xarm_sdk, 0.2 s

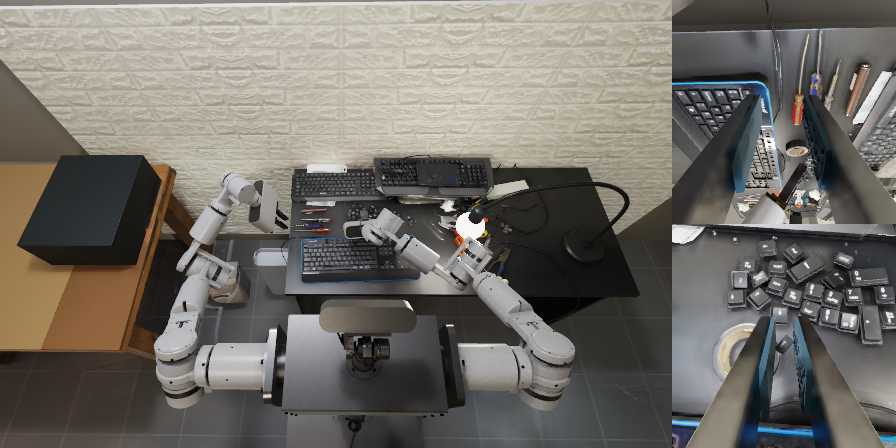R 588 -37 54, 63 7 -78, 11 -99 0, 10. L 539 253 138, 7 -38 -92, 100 -1 8, 26. Camera -113 38 1283, 49 2 -87, 1 -100 -2
right.set_servo_cartesian([587.7, -37.1, 53.7, -179.9, -39.0, 6.3])
right.set_gripper_position(94)
left.set_servo_cartesian([539.2, 253.0, 137.7, 175.3, 22.1, 87.8])
left.set_gripper_position(234)

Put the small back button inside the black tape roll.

right.set_servo_cartesian([587.8, -20.2, 44.7, -180.0, -39.0, 12.9])
right.set_gripper_position(1)
left.set_servo_cartesian([539.2, 252.9, 137.7, 175.3, 22.2, 87.7])
left.set_gripper_position(230)
